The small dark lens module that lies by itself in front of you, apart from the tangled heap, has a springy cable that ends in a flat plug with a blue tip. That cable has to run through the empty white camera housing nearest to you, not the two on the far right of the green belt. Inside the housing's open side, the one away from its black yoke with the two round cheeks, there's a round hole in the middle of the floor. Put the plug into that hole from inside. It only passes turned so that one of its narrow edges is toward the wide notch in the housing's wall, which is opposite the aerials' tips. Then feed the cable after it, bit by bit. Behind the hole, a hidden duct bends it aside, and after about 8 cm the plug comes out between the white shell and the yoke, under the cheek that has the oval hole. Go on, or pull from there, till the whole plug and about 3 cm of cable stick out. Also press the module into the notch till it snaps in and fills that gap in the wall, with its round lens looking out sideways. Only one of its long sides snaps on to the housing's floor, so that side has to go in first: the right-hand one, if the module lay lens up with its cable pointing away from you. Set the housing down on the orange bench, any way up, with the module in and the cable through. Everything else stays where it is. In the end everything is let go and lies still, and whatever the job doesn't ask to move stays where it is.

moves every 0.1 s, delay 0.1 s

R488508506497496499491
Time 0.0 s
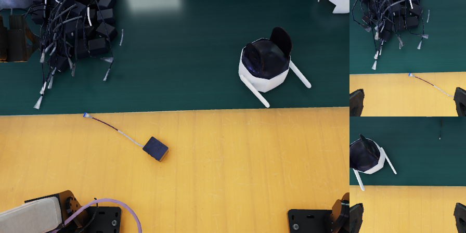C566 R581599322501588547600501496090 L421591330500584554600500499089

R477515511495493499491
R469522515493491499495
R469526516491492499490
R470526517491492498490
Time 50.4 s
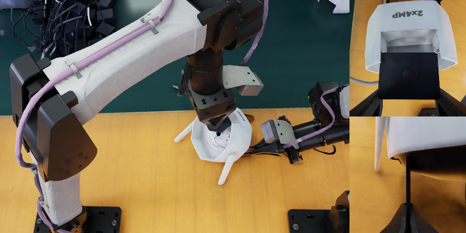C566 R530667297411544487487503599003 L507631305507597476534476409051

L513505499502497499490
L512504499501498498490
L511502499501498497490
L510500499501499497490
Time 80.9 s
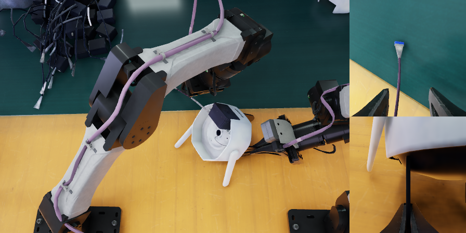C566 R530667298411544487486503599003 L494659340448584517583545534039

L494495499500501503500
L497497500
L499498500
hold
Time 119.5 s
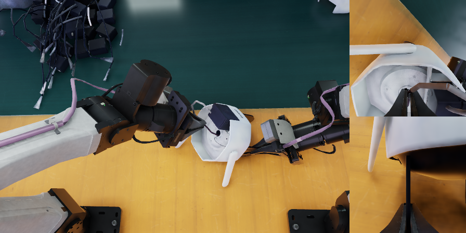C566 R530667298411544486486503599003 L499644312568572516552438559002

L498502499
hold
hold
hold
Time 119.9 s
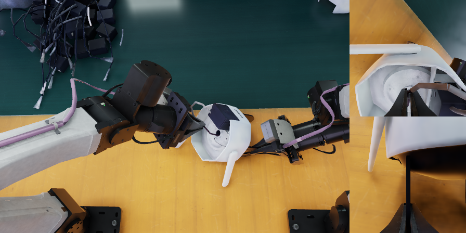C566 R530667298411544486486503599003 L498645312567573516552439560002

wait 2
L496500500501496507499
L492499499501492513499
L489497498501489518499
L487495499502486520499
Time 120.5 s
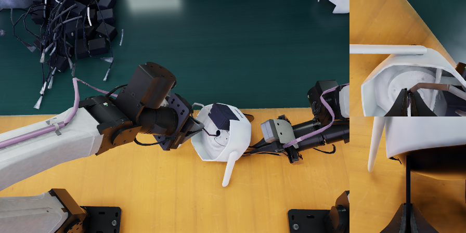C566 R530667298411544486486503599003 L498645311559579518556445562002

L484496497502484522499
L482498496502483523499
L480500495502482523499
L478502495502482524499
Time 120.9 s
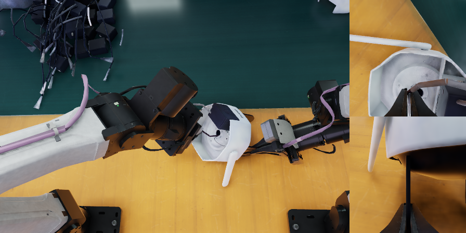C566 R530667298411544486486503599003 L497642308540588525558454567002

L480506498501485519518
L481506501500489514518
L482506504500492509513
L486503505501495506500
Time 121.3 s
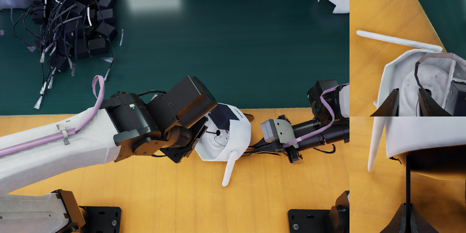C566 R530667298411544486486503599003 L495643306526593528557462573019

L490502505502497505500
L492501505502497504500
L490491500501498503500
L489480495
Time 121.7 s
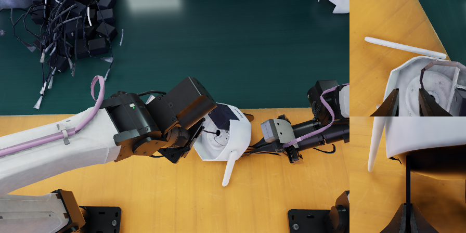C566 R530667298411544487486503599003 L493643306522593529556464574019

L489474490502501501500
L488471487504503500500
L489480482508509501500
L490490481512513503500
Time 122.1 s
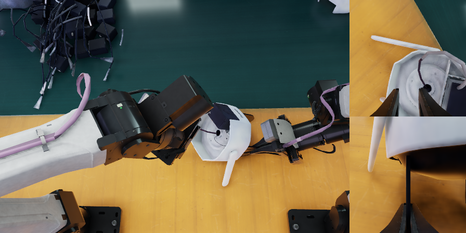C566 R530667298411544487486503599003 L491635303523592532558461572019

L491499480515517505500
L490505481517519506500
L492505483518519506505
L494502485520519504505
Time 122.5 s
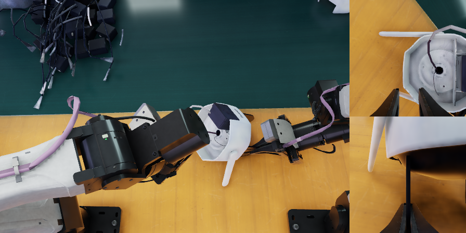C566 R530667298411544487486503599003 L490635294524589539572456554021

L496500487520520503505
L496501488520520503500
L499502489521519503500
L501504489521519503500
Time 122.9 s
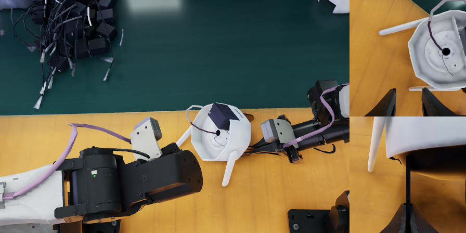C566 R530667298411544487486503599003 L490635287530582548583452530025

L505508490521519503500
L507509492521519503500
L511511493521520502500
L515512494521520502500
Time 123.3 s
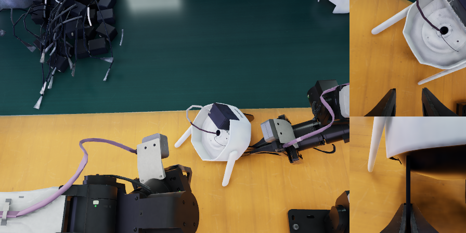C566 R530667298411544487486503599003 L492639281537575555588454503025

L517514494521520502505
L520515493521520502505
L520514493521520501500
L521513492521520501500
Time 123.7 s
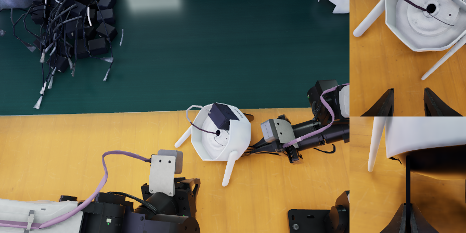C566 R530667298411544487486503599003 L496646277545567559589461477029

L522512492521521500500
L523511491520521500500
L523510493519520499500
L523507495517518498500
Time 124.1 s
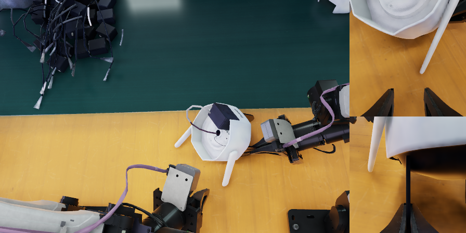C566 R530667298411544487486503599003 L501653273553560559584472453029

L519503497514514497500
L517499500511511496500
L515497503508508496500
L512498505506506497500
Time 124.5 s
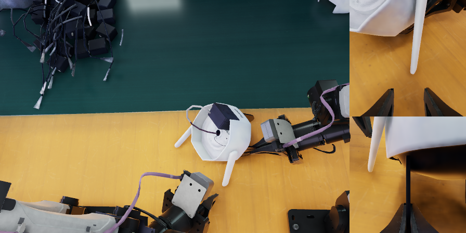C566 R530667298411544487486503599003 L506656272560554558577477441029

L510500506505505498500
L508502505504505498500
L507503504504506499500
L506503503503506499500
